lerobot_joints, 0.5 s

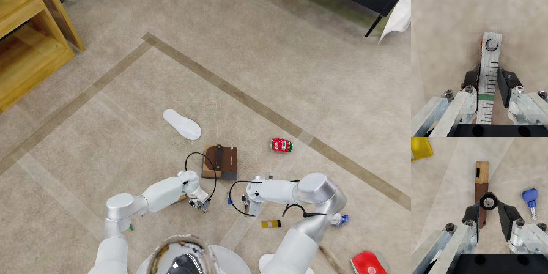R joints 26 53 -119 87 -27 12 -25, 373 -279 82, 0 1 -100, 17 99 1, 21. L joints 10 -80 63 -55 12 1 56, 381 -36 16, -17 -19 -97, -73 68 0, 21. Camera 80 -30 1531, 43 -2 -90, -1 -100 2
{"right_j1.pos": 25.9, "right_j2.pos": 52.7, "right_j3.pos": -118.6, "right_j4.pos": 86.8, "right_j5.pos": -27.1, "right_j6.pos": 11.9, "right_j7.pos": -25.1, "right_grip.pos": 22, "left_j1.pos": 10.0, "left_j2.pos": -79.6, "left_j3.pos": 63.4, "left_j4.pos": -54.6, "left_j5.pos": 11.7, "left_j6.pos": 1.2, "left_j7.pos": 56.4, "left_grip.pos": 22}

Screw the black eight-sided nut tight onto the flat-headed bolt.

{"right_j1.pos": 25.9, "right_j2.pos": 52.7, "right_j3.pos": -118.6, "right_j4.pos": 86.8, "right_j5.pos": -27.1, "right_j6.pos": 11.9, "right_j7.pos": -25.1, "right_grip.pos": 0, "left_j1.pos": 9.8, "left_j2.pos": -79.5, "left_j3.pos": 63.3, "left_j4.pos": -54.7, "left_j5.pos": 11.4, "left_j6.pos": 0.9, "left_j7.pos": 56.7, "left_grip.pos": 0}
